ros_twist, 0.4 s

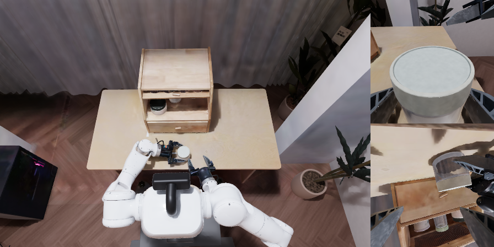R 302 -118 107, 91 27 -33, -21 96 21, 86. L 360 -40 21, -5 -92 -39, -100 5 0, 77. Camera -120 -49 1350, 46 -1 -89, -3 -100 -1

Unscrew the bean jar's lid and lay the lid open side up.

right_twist: {linear: {x: -0.012, y: 0.075, z: -0.018}, angular: {x: -0.27, y: -0.05, z: 0.16}}
right_gripper: {position: 0.086}
left_twist: {linear: {x: 0.000, y: 0.000, z: 0.001}, angular: {x: 0.00, y: 0.00, z: 0.00}}
left_gripper: {position: 0.036}
